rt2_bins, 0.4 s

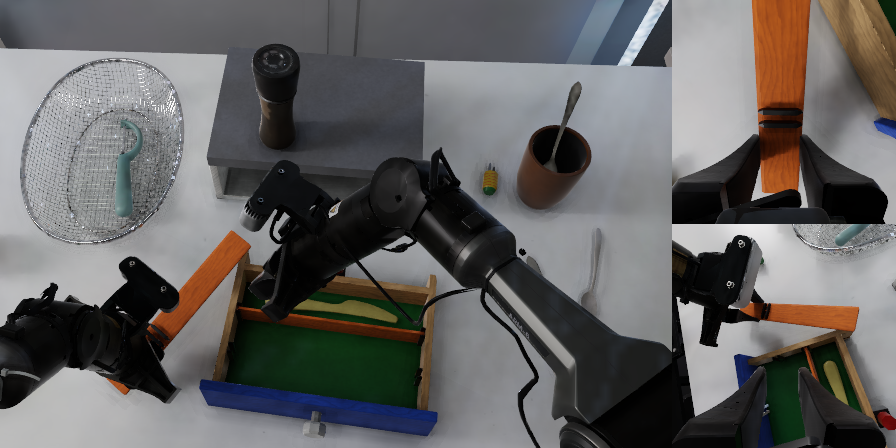R 317 69 174, -3 61 -79, 89 -35 -30, 27. L 272 227 44, 24 -8 -97, -60 -79 -8, 33. Camera 5 7 861, 49 -1 -87, 2 -100 3

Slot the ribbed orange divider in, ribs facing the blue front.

0 128 128 128 128 128 128 189 143 124 130 144 94 87 255
